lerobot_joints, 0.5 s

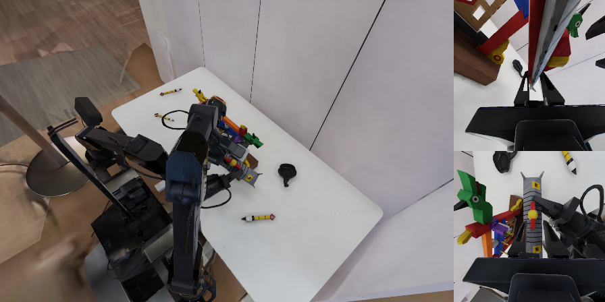R joints 39 120 -108 69 -19 112, 322 -137 214, 32 -18 -93, -92 -30 -26, 33. L joints -69 159 -97 -65 62 -57, 347 -165 129, 99 -15 -1, -7 -52 85, 24. Camera 30 -471 900, 37 43 -82, 76 -65 0
{"right_j1.pos": 39.3, "right_j2.pos": 119.6, "right_j3.pos": -108.0, "right_j4.pos": 69.4, "right_j5.pos": -19.4, "right_j6.pos": 112.0, "right_grip.pos": 34, "left_j1.pos": -69.3, "left_j2.pos": 159.5, "left_j3.pos": -96.8, "left_j4.pos": -65.5, "left_j5.pos": 61.8, "left_j6.pos": -56.7, "left_grip.pos": 25}

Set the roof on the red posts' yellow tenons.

{"right_j1.pos": 41.0, "right_j2.pos": 117.7, "right_j3.pos": -108.7, "right_j4.pos": 70.1, "right_j5.pos": -21.0, "right_j6.pos": 111.5, "right_grip.pos": 72, "left_j1.pos": -69.3, "left_j2.pos": 159.5, "left_j3.pos": -96.8, "left_j4.pos": -65.5, "left_j5.pos": 61.8, "left_j6.pos": -56.7, "left_grip.pos": 0}
